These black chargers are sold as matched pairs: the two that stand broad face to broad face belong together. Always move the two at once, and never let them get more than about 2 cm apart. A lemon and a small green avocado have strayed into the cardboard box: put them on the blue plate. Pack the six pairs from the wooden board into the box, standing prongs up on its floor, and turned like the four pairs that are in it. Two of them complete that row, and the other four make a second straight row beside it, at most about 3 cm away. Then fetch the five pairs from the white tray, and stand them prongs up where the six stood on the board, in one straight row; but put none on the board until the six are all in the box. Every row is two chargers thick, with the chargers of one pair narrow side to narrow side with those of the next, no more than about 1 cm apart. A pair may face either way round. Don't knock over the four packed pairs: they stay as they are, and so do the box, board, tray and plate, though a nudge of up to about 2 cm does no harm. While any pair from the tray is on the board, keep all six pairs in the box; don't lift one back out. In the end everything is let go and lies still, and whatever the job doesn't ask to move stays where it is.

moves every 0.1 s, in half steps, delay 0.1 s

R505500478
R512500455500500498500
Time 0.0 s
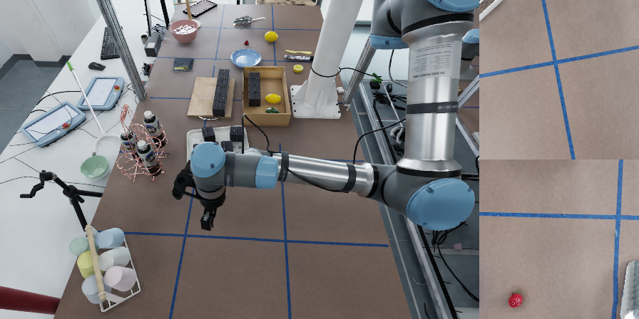C555 R499700709498599488503512599087 L479691332496600504525497597088

R525502403502500494500
R537502358503500490500
R549512319503500488500
R556520297503500486500
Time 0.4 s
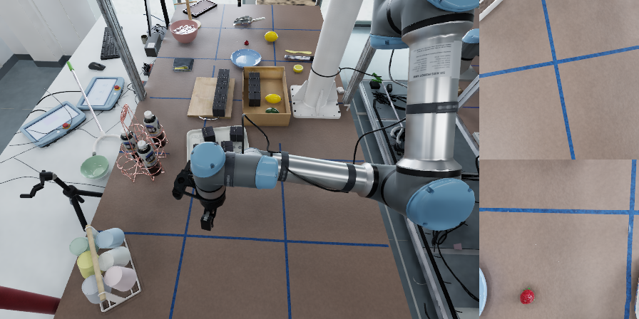C555 R502700697501599489504511599087 L479691332496600504525497597088

R559528285503500486500
R561534279503500484500
R562536276503500484500
R562536274503500484500
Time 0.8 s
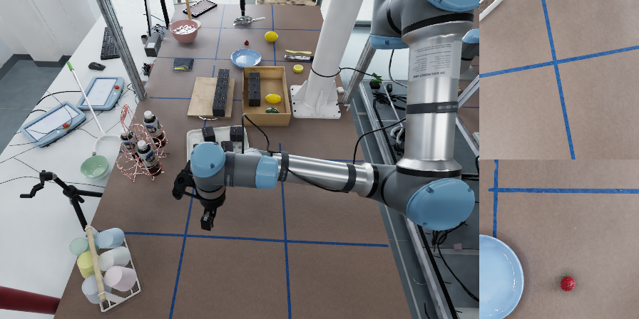C555 R509704671507599490504509599087 L479691332496600504525497597088

R562536274503500484500
R562536272503502486500
R562538272503502486500
R562538272503502486500
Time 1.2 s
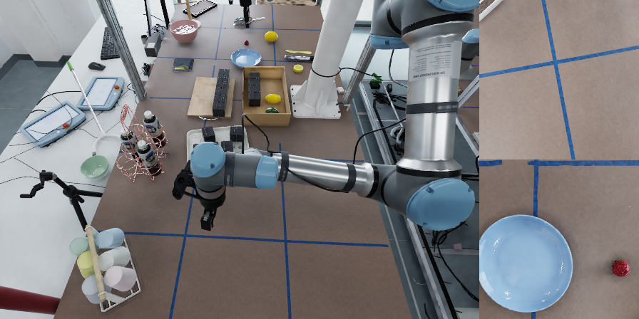C555 R516709640514599492505507600087 L479691332496600504525497597088

R564538272503500486484
R564538272503500484484
R564536272503500484484
R564536272503500484490
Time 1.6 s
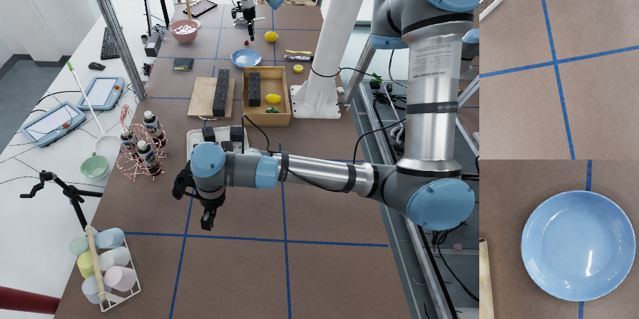C555 R523713616520598493506506600082 L479691332496600504525497597088

R562538274503500484490
R562538274503500484500
R562538272503500484500
R562538272503500484500
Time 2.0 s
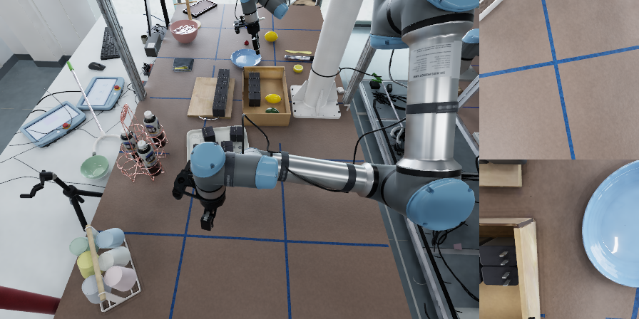C555 R530718589526596494506504600071 L479691332496600504525497597088

R564536272503502486500
R564536272503502486500
R564536272503502486500
R564536272503500484500
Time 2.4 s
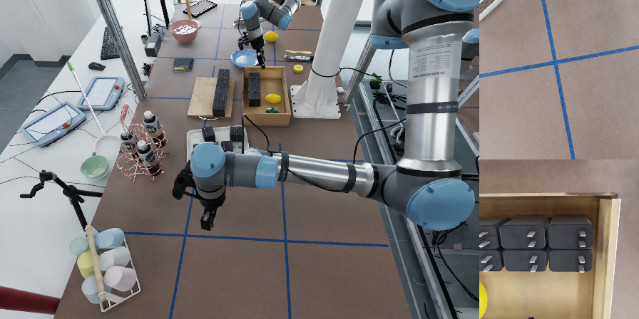C555 R537723562532595495507502600071 L479691332496600504525497597088

R561534281503500484500
R559534291503500486500
R549526329503500488500
R539520364501500490500
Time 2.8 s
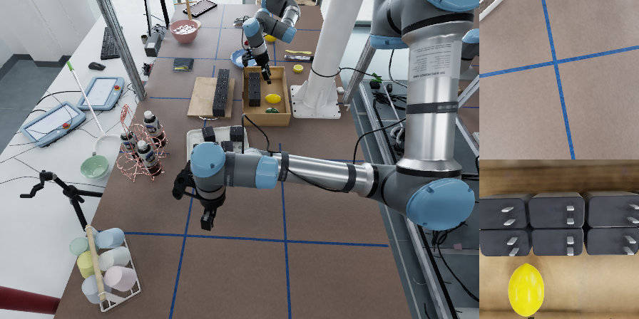C555 R544727536538592497508500600071 L479691332496600504525497597088

R527512410502500494500
R517506445
R510502469
R505500484
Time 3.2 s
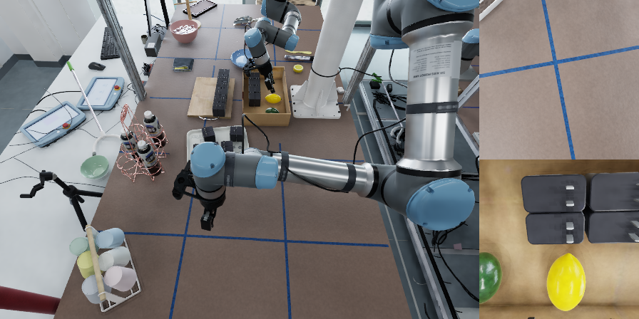C555 R547729526540591497508499600071 L479691332496600504525497597088

R504500492
R502500496
hold
hold
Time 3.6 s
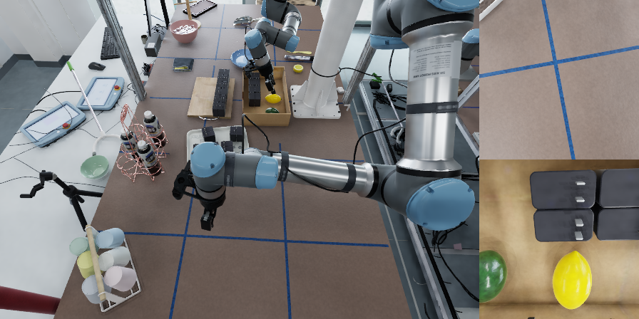C555 R547729525541591497508499600071 L479691332496600504525497597088

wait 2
R498536504
R496572508500502500500
R500600508
R507616510500504500500
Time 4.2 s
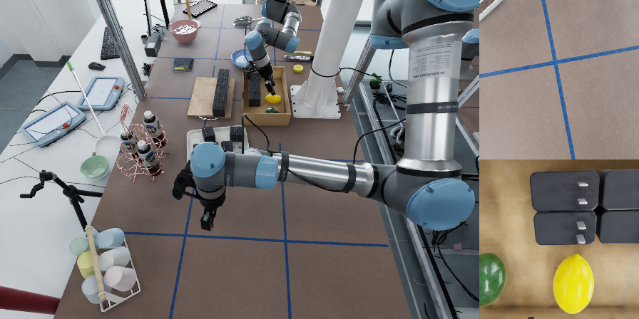C555 R547733525540591497508500600071 L479691332496600504525497597088

R512604507
R516586505
R514558503
R510536503
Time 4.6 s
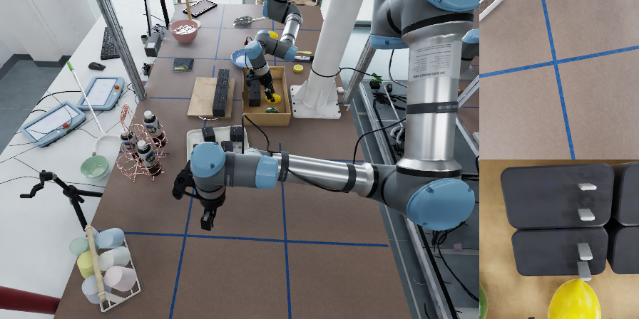C555 R548745526540591496509500600071 L479691332496600504525497597088

R506520504
R504512504
R502506502
hold
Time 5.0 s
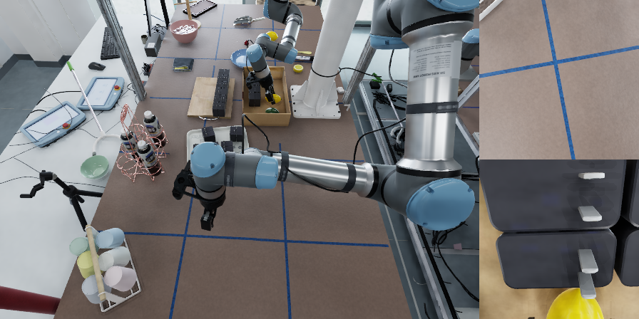C555 R549748526540591496509500600071 L479691332496600504525497597088

hold
hold
hold
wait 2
R498496498
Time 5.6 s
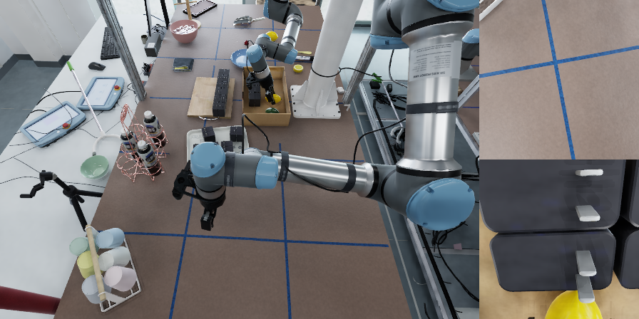C555 R549748526540591497509499600071 L479691332496600504525497597088

R498496498
hold
hold
hold
hold
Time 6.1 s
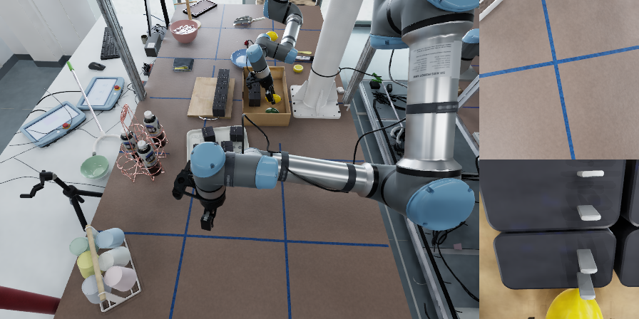C555 R549747526540591497509500600071 L479691332496600504525497597088

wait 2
R500498500500500500460
R500496500500500500460
R500494500500500500460
R500492500
